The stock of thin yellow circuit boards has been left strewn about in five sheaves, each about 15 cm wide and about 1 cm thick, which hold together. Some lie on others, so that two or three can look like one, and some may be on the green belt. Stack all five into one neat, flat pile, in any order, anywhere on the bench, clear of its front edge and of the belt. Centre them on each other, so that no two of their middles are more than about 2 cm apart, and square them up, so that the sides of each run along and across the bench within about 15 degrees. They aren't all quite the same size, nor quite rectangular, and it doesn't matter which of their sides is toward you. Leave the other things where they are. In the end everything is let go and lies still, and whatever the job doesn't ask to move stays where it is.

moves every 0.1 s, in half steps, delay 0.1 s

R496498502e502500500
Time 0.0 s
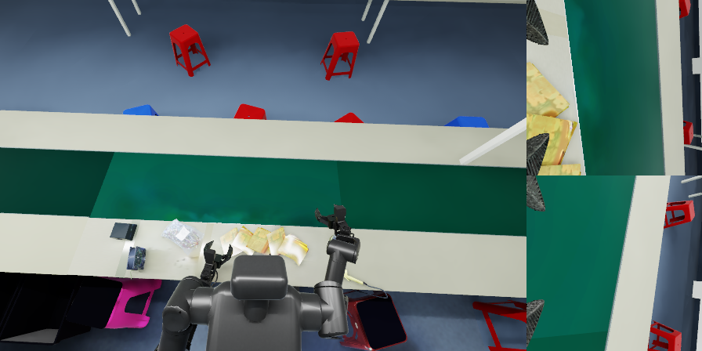C565 R585812352485558580598499519095e564772222 L440839308517556581598499481095e416753185

R486496509504498500500e506498496
R471490517508494498500e512496491
R455490520512492497500e517494487
R441486523514490499500e521492483
R429488517514492503500e527490481
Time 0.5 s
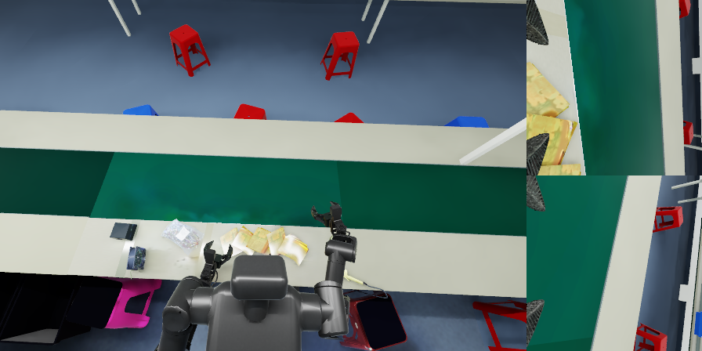C565 R578809356482552584597497523095e567772221 L440839308517556581598499481095e416753185

R421486514516494507500e531488477
R412490504514494509500e533486474
R414498492511498514500e537484474
R417504480509502520500e539480472
R426516465503508524500e539478470
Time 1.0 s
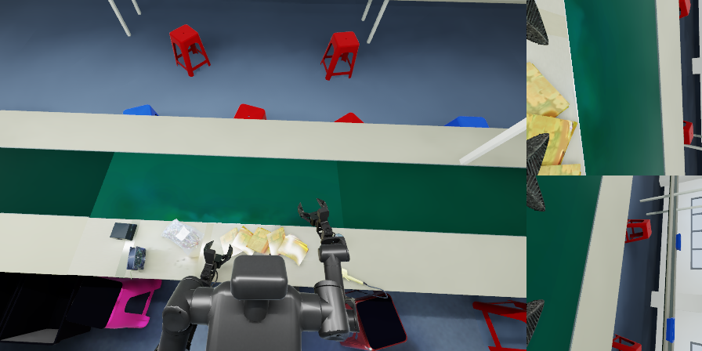C565 R558804359476536590597504524095e574768215 L440839308517556581598499481095e416753185

R442534453495514526500e541476470
R457550440487520529500e541474472
R477570425479524529500e541472472
R490588410471528525500e539470474
R507604396465532522500e537470476
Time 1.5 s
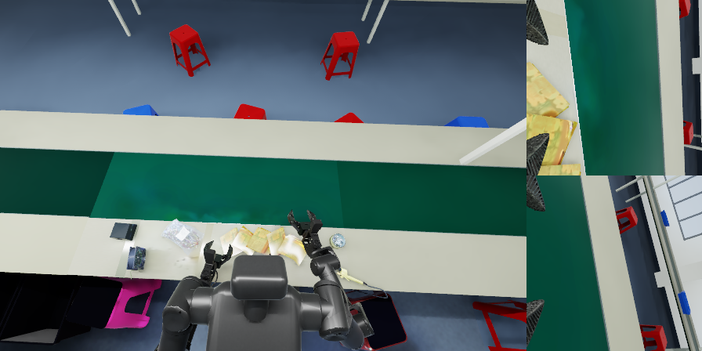C565 R548814346486538591595531502095e584762208 L440839308517556581598499481095e416753185

R517612383461532520500e535470478
R526616371457532514500e533470480
R530610364454530510500e529472483
R530598364456528506500e525474485
R532582372462524502500e522478489
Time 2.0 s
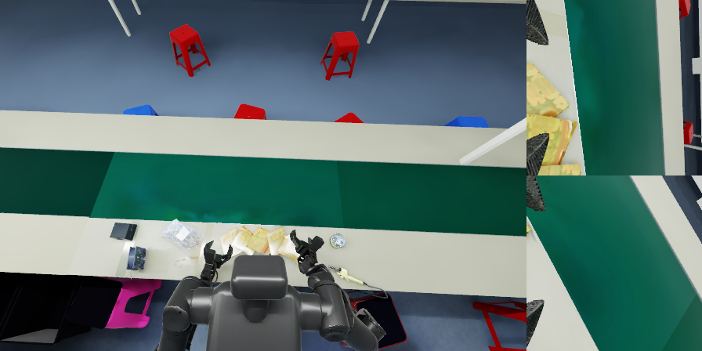C565 R554839319503566575585538464095e591756204 L440839308517556581598499481095e416753185

R525566389468518501500e520480491
R520548413476514501500e514486493
R512526449486508499500e508492498
R505512478494502498500e504496500
R502502496
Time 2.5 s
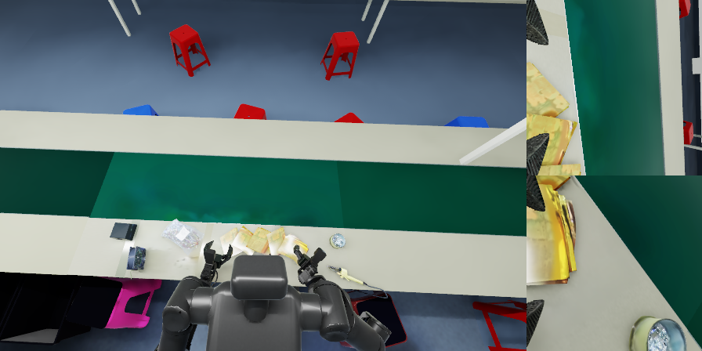C565 R560853294513582555577527442095e595752202 L440839308517556581598499481095e416753185

hold
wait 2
Re519494523
Re536490548
Re541488562
Re539486568
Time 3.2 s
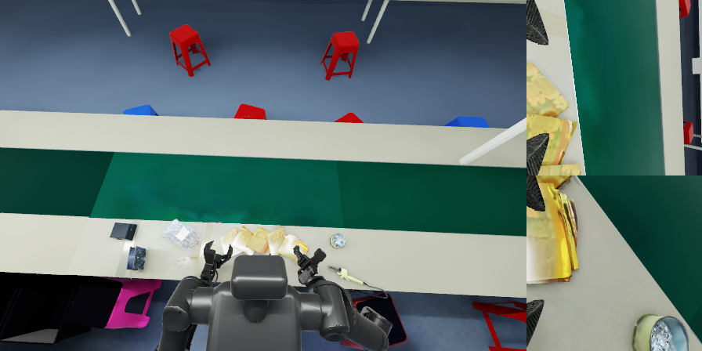C565 R560854294513583555576527441095e599751207 L440839308517556581598499481095e416753185

R506500502e538484576
R516500501
R520500499
R520502491
R514502491
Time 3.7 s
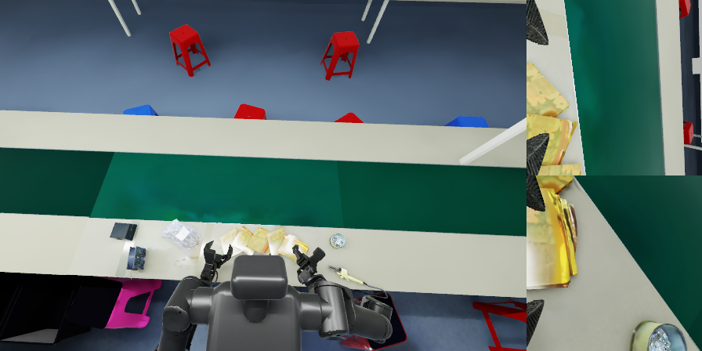C565 R559853295512582556577527442095e603750216 L440839308517556581598499481095e416753185

R508502494
R502504492
R500504492
hold
hold
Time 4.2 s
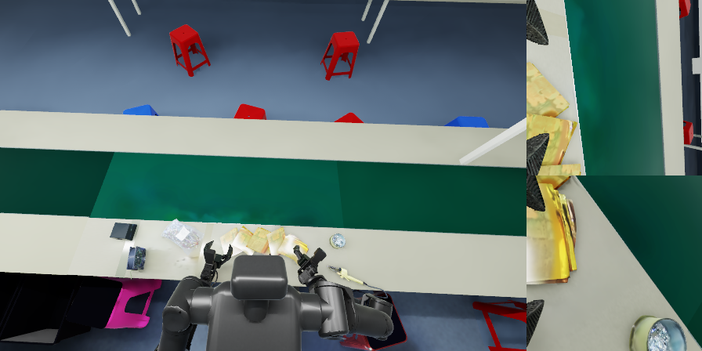C565 R560854294513582555577527442095e605749218 L440839308517556581598499481095e416753185

hold
hold
hold
L506500504500500498500e500504504
L527502517500498492500e501514514
L558506535499494484500e503528530
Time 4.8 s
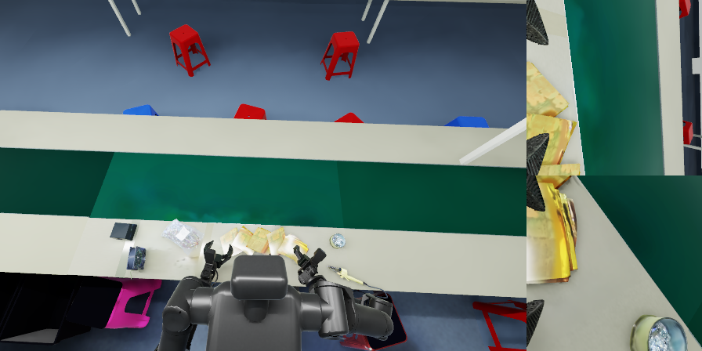C565 R560854294513583555577527442095e605749218 L441839308517556581598497481095e417754186

L588506550497494476500e506542548
L619504561495498470500e507550564
L643500565493500468500e508554580
L665498562489504468500e508556594
L683492552485512471500e509552606
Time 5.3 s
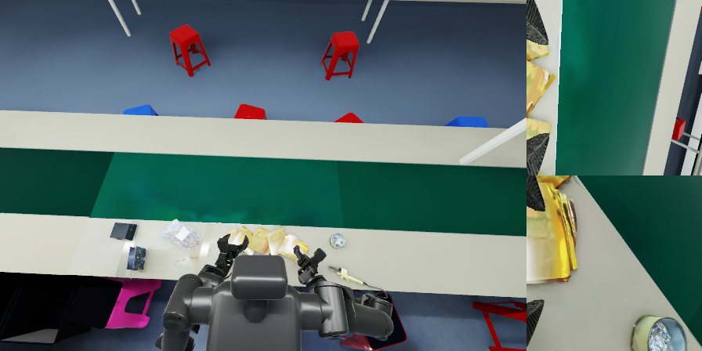C565 R560854294513583555577527442095e605749218 L468841320527556579595473487095e418764200

L690490535481518475500e507546618
L687488517479524483500e508538626
L674490496480530491500e508526630
L649496479480534501500e508514630
L616508465480538511500e506504630
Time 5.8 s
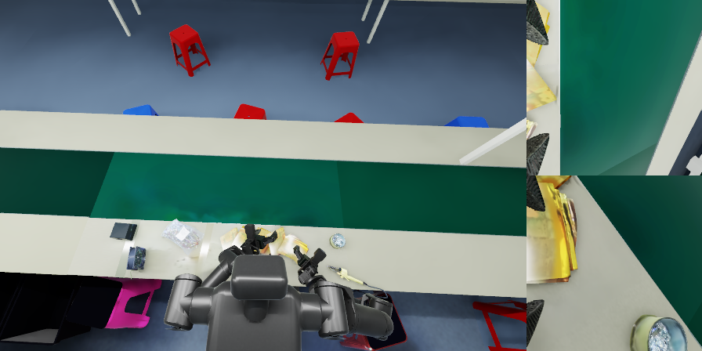C565 R560854294513583555577527442095e605749218 L513841322549565559586454480095e420773229

L582514458483536519500e504492624
L544522460487534525500e503484616
L512528465489532529500e501476606
L485532477491528530500e500472594
L469528487495524530500e500472578
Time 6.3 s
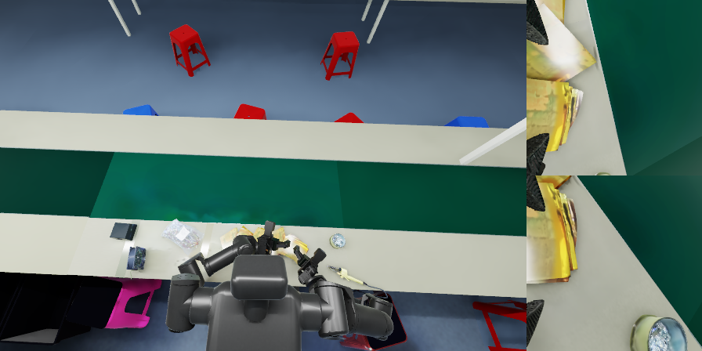C565 R560854294513583555577527442095e605749218 L528847311549580533585463463095e421772255

L462524494497518526500e499474562
L466516500499512520500e498478544
L476510503501506512500e499486526
L490504502e499494512
L496504500
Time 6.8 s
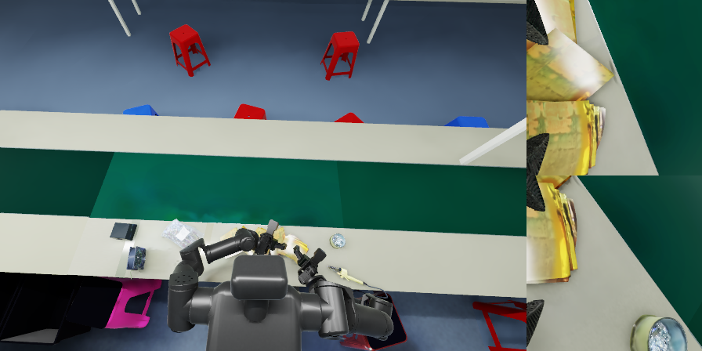C565 R560854294513583555577527442095e605749218 L521852308537590524585478452095e421766269

hold
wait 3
L506500500500500500495
R500500496502500502500 L514500499500500500495
R500502492504500504486 L532498497500500500486
R501504484504498504486 L542498494500500500488
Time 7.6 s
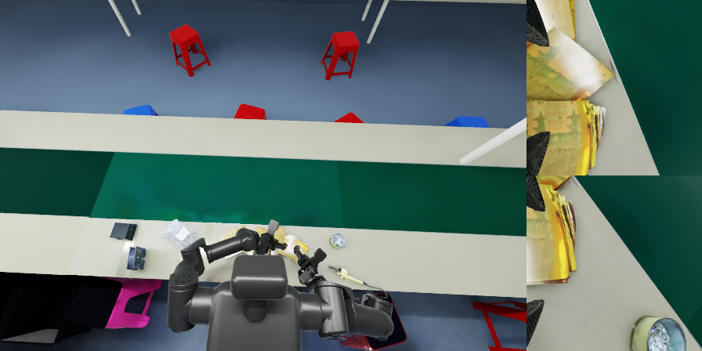C565 R560853294513582556576528442095e605749218 L521852308536590524585478452093e422766270

R501512482504498504476 L552504492500500500479
R501518482504500502482 L554510492500500500484
R499522484504500502483 L546514490500500500483
R493522488502498504490 L534518492500500500489
R498520492500500502493 L518520495500500500493
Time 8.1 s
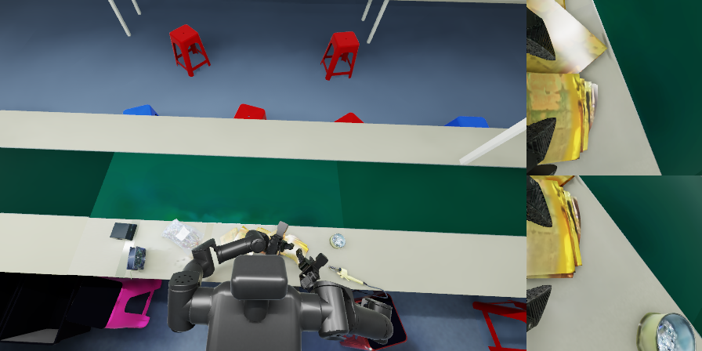C565 R561856291510580560576532444069e604749215 L533854307536590525585479453068e433767270

R498518496 L510518496
R494512498 L504512496e504496508
R496504498 L502504496e500496510
R496500500
hold
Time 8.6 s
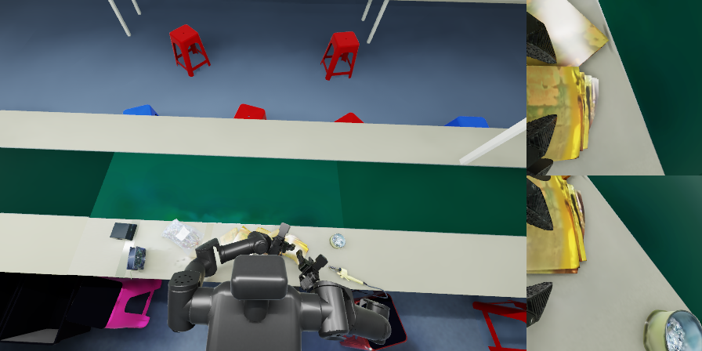C565 R561860290510580560576533444062e602751214 L536857306536590525585479453062e436767271

hold
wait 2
R496504498 L498504500
R496510498502498500500 L496508500
R496514498502498500493 L490512500500498502492
R498514496500500500493 L488516501500498502492
